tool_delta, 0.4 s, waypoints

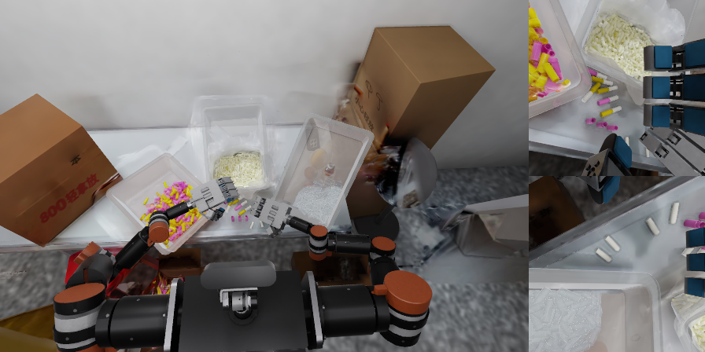R 55 1254 534, 37 91 20, 47 0 -88, 106, tips -101 -45 146, -141 -171 142, -114 -189 139, -84 -204 137. L -160 1145 573, 5 95 31, 53 -29 80, 25, tips -99 68 134, -93 105 130, -66 119 127, -39 132 120. Camera 1370, 1 84 53, 100 -1 0

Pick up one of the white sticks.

R500500500500500500503t500500500i501501500m500501500 L506488518502517508502t499501500i500500500m500500500r500501501
